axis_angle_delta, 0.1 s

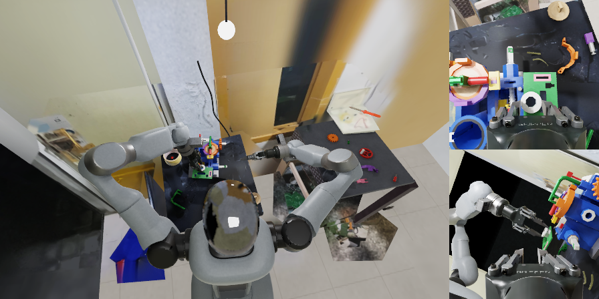R 438 -106 194, -15 99 4, 40 10 -91, 25. L 428 111 154, -3 -25 -97, -99 13 0, 38. Camera -173 16 1247, 54 -3 -84, -8 -100 -2

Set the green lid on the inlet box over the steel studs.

right position: 0.0 0.0 0.0; gripper: 2.5
left position: 3.6 0.1 -0.3; rotation: -0.13 0.02 0.99 3.5; gripper: 2.2
